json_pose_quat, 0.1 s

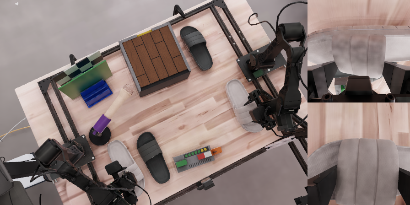R -190 -311 81, 13 40 -91, 99 0 14, 75. L -198 292 83, 11 -48 -87, 99 2 12, 74. Camera -164 170 1386, 16 -9 -98, -45 -89 1
{"right": {"position": [-0.190, -0.311, 0.081], "rotation": [0.097, -0.682, -0.699, -0.193], "gripper": 0.075}, "left": {"position": [-0.198, 0.292, 0.083], "rotation": [0.218, 0.687, 0.681, -0.134], "gripper": 0.074}}

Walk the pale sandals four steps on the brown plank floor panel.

{"right": {"position": [-0.190, -0.310, 0.060], "rotation": [0.098, -0.682, -0.699, -0.192], "gripper": 0.064}, "left": {"position": [-0.199, 0.291, 0.058], "rotation": [0.216, 0.687, 0.680, -0.136], "gripper": 0.063}}
